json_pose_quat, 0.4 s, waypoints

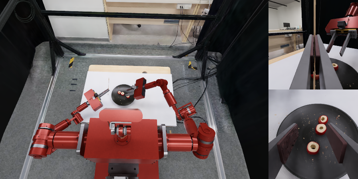R 463 5 91, 6 76 -64, 99 -10 -3, 42. L 448 159 147, 57 -80 17, -82 -58 0, 1. Camera -157 -42 1257, 49 -1 -87, 2 -100 2
{"right": {"position": [0.463, 0.005, 0.091], "rotation": [0.292, -0.677, -0.602, -0.306], "gripper": 0.042}, "left": {"position": [0.448, 0.159, 0.147], "rotation": [0.353, 0.573, -0.295, 0.679], "gripper": 0.001}}

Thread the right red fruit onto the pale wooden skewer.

{"right": {"position": [0.467, 0.020, 0.081], "rotation": [0.298, -0.669, -0.606, -0.311], "gripper": 0.041}, "left": {"gripper": 0.000}}
